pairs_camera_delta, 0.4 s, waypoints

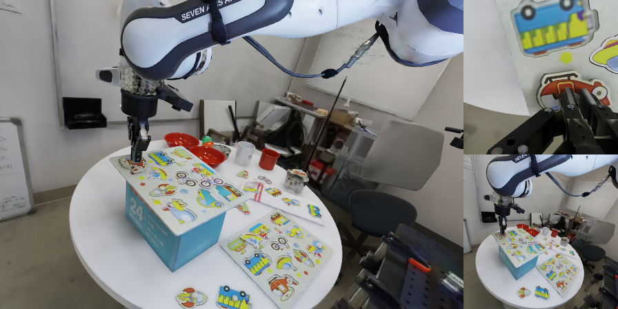R -236 6 553, -24 88 42, 53 48 -70, 11. Camera 485, 24 -88 -42

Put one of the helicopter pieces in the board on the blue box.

position x=-5 y=+4 z=+4 rotation rx=-0.1 ry=+0.3 rz=+0.1 grip=-11
